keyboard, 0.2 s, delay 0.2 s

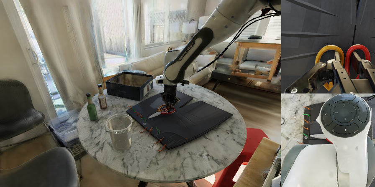R 162 470 722, 0 100 0, 61 0 -79, 27. Camera 515, -1 45 89, 100 3 0

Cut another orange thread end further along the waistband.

> a5 f4 s1 x27
